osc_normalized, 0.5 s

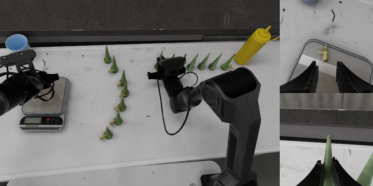R 467 -174 56, 96 16 -24, 16 -99 0, 13. L 371 263 83, 54 16 -83, 28 -96 0, 25. Camera 2 5 718, 44 -11 -89, -8 -99 9

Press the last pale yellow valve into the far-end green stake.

[-0.012, 0.011, -0.020, -0.003, 0.015, 0.015, 0.45, 0.000, 0.000, 0.000, 0.000, 0.000, 0.000, 0.51]
